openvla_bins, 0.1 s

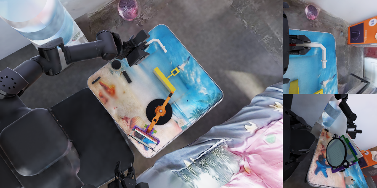R -83 339 1304, -13 -81 57, 76 29 58, 59. L 23 -269 1473, 53 -29 80, 57 82 -7, 12. Camera 1497, 0 -12 -99

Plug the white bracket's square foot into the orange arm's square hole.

130 126 126 130 129 124 146 129 131 125 132 127 132 0
